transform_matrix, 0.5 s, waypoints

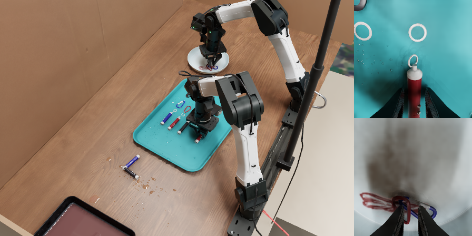R 410 -327 25, -1 0 -100, -71 -70 0, 16. L 273 38 17, -1 1 -100, -100 8 1, 23. Camera -74 849 1120, 32 -57 -76, -87 -49 0
right matrix: 0.705 -0.709 -0.007 0.410 -0.709 -0.705 0.003 -0.327 -0.007 0.003 -1.000 0.025; gripper: 0.016
left matrix: -0.081 -0.997 -0.014 0.273 -0.997 0.081 0.015 0.038 -0.014 0.015 -1.000 0.017; gripper: 0.023

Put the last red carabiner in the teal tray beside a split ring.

right matrix: 0.705 -0.709 -0.009 0.409 -0.709 -0.705 0.003 -0.327 -0.009 0.004 -1.000 0.025
left matrix: 0.126 -0.991 0.046 0.294 -0.991 -0.127 -0.035 0.040 0.041 -0.041 -0.998 0.092; gripper: 0.028
